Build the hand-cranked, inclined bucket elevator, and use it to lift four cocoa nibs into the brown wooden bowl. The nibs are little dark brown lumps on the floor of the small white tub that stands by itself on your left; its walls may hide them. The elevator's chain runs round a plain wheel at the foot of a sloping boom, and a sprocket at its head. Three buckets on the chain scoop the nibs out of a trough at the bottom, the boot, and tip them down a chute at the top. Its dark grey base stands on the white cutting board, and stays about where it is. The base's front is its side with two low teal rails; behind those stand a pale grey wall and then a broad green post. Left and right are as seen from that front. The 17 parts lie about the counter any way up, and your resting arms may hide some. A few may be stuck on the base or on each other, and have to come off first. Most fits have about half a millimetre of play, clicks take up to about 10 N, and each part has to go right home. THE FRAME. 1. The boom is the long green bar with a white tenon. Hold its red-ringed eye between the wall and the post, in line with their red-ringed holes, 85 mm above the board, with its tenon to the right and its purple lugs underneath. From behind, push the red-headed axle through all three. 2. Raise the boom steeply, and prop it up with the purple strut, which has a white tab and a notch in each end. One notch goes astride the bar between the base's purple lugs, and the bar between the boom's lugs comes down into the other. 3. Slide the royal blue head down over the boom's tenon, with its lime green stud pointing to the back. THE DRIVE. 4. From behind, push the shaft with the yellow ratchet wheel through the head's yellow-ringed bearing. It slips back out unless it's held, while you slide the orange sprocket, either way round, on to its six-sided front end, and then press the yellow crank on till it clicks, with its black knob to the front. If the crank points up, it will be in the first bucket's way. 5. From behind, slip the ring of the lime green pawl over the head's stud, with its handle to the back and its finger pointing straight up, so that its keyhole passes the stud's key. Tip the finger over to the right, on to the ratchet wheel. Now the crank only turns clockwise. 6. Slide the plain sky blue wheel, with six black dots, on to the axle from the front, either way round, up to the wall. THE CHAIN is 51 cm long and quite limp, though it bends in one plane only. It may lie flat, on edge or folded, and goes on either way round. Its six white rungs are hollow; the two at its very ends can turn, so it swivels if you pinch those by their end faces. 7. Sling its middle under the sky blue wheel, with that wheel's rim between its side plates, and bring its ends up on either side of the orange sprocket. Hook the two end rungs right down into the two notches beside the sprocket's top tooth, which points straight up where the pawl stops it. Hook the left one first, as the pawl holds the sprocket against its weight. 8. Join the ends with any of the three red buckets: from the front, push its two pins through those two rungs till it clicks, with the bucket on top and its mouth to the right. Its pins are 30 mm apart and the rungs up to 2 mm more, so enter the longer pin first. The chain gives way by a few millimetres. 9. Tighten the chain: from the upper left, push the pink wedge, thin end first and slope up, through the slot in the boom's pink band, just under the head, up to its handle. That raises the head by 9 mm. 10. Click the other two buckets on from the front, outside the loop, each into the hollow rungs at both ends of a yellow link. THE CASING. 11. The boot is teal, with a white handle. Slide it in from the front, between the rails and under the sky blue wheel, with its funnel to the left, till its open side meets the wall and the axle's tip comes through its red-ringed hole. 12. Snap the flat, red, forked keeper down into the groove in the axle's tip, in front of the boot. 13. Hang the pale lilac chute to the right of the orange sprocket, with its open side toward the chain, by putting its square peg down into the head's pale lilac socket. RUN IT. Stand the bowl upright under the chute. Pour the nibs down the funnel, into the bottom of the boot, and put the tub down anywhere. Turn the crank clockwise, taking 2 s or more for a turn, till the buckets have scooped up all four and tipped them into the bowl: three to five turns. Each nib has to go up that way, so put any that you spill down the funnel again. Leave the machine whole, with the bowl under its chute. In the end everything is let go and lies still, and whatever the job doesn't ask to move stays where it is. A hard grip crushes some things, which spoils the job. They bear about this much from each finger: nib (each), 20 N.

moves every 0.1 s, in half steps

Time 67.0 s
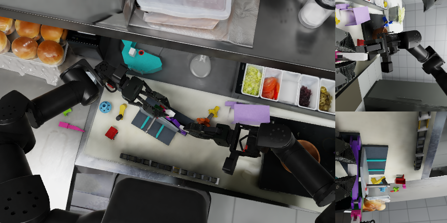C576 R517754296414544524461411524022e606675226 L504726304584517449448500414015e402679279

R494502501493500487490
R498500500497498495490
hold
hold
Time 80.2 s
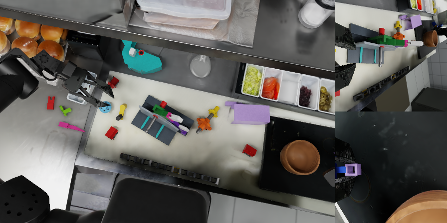C576 R668767275524595518443499582022e619656207 L453734316573558465456503410027e378661268

R498502498500500500487
R498502498500500500487
R498490498
R498478498
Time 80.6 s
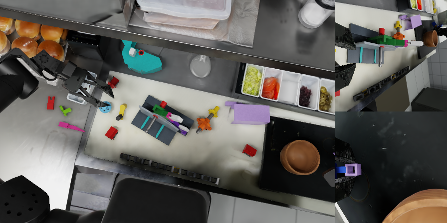C576 R667767275524595518443499582022e619655206 L453734316573558465456503410027e378661268

R504468499
R506466501
R505464503
R503466503
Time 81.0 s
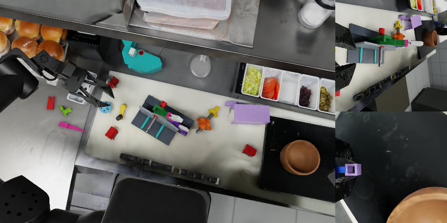C576 R667761274524595518443499582022e620652204 L453734316573558465456503410027e378661268

R503478503
R503490503
R502496502
R502496502
R502496502
R502496502
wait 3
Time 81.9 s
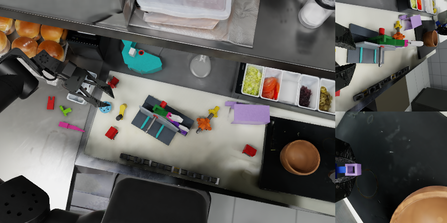C576 R667759275524595518443499582022e620651203 L453734316573558465456503410027e378661268

hold
R502500500500498498490e500500500
R505496497499494496490e501496496
R511490493498488492490e501492487
R514484489499482486490e503484479
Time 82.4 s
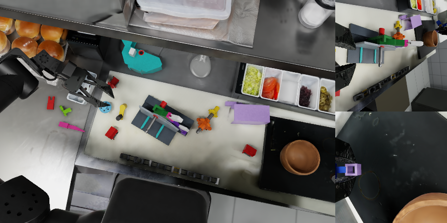C576 R669757275527594520438502578022e620649201 L453734316573558465456503410027e378661268

R512478489498474482490e504476470
R512470489497468478490e503470469
R510460500499462476490e503464469
R502452508496454474490e501456469
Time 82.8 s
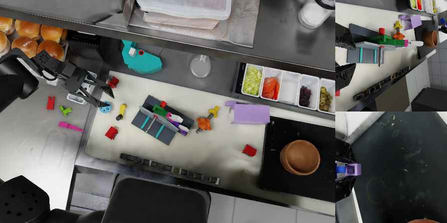C576 R671750275537589527422514561022e621643196 L453734316573558465456503410027e378661268

R487444517496446472490e500450473
R470436533498440472490e499444478
R448436544496436472490e499438486
R421444548492430473490e498432498
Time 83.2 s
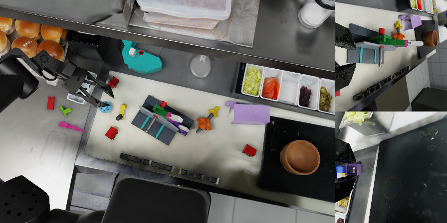C576 R665736284540581543408533522022e621632192 L453734316573558465456503410027e378661268

R391460543488424474490e495432507
R365470540487420478490e493434514
R344476537487418480490e491436523
R328486526486420485490e490442531
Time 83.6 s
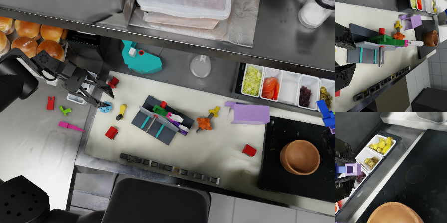C576 R637728294524579556418547468022e619619195 L453734316573558465456503410027e378661268

R313502509483420489490e490448537
R312508493484422491490e489454541
R318514473484428493490e489460543
R331516460487436495490e489468541
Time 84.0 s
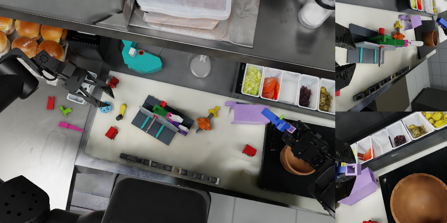C576 R601728293499584555450547428022e617610202 L453734316573558465456503410027e378661268

R353516455487444499490e490476539
R377514454488454501490e491482533
R413510460492466500490e493488526
R447508473494480501490e495494515
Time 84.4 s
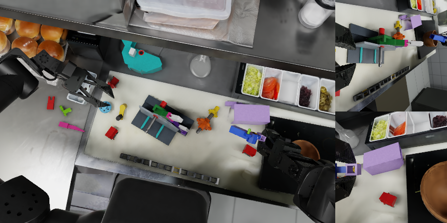C576 R579730285485587547473542413022e616607208 L453734316573558465456503410027e378661268

R479506486496492501490e498498509
R495502497
hold
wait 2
L518498500e503502503
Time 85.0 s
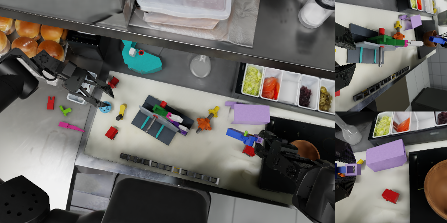C576 R577731284484587546475541412022e615606209 L453734316573558465456503410027e378661269

L569488495501500494500e510508508
L632470487501502487500e518514516
L678456473503504485500e526518525
L695440457507506484500e531518528
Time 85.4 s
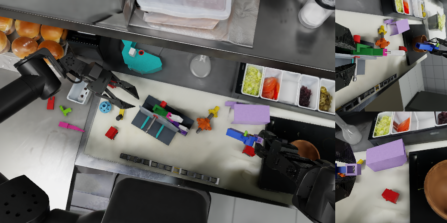C576 R577731284483587546475541412022e615606209 L480729313578553466457507410027e381664272

L688430442509506486500e530516526
L662430435510506488500e528514525
L622438440510504490500e525510519
L571458460507504494500e515506511
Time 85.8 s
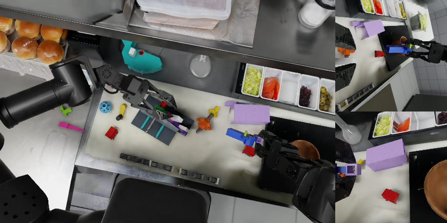C576 R577731284483587546475541412022e615606209 L509717302581550468455515412027e387666276

L527482482e507502505
L506494499
hold
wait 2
L514508497502498500500e504506501
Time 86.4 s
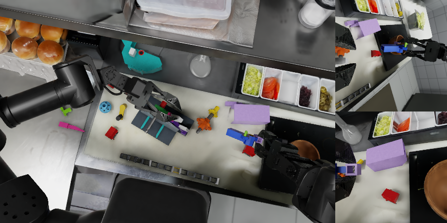C576 R577731284483587546475541412022e615606209 L512716301581550468455517412027e388668277

L548526485504494501500e522522507
L592546463509492502500e544542515
L625552444514490499500e565558516
L639542434518488496500e576564512
